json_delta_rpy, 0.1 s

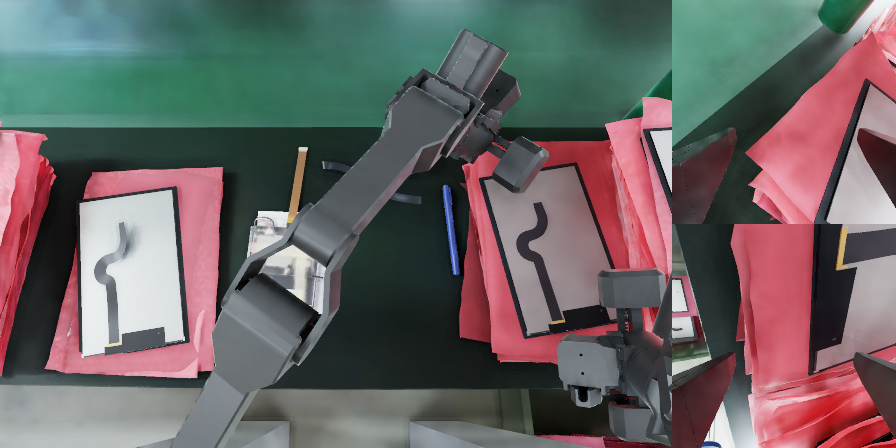R 204 -316 64, 35 -27 -90, 94 9 34, 86. L 471 -196 64, 22 -67 -71, -73 -59 34, 86. Camera 134 36 680, 33 0 -94, 0 -100 0

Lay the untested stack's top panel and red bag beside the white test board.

{"right": {"position": {"x": 2.8, "y": -0.2, "z": 0.0}}, "left": {"position": {"x": -3.6, "y": -1.8, "z": -1.3}}}
